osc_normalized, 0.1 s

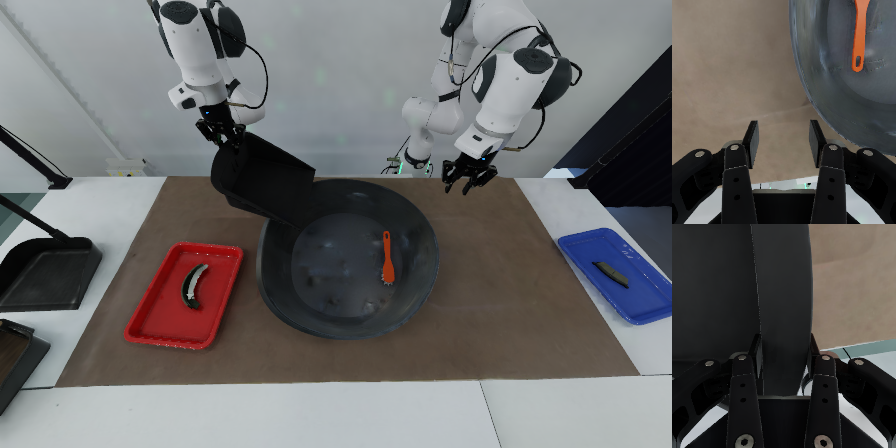R 330 -340 305, -2 -3 -100, -16 -99 3, 40. L 480 345 281, 0 1 -100, -18 -98 -1, 48. Camera 977 -40 803, -58 4 -81, 3 100 3

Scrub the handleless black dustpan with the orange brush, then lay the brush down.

[-0.017, -0.071, -0.043, 0.041, -0.008, 0.003, 1.00, 0.000, 0.000, 0.000, 0.000, 0.000, 0.000, -0.09]
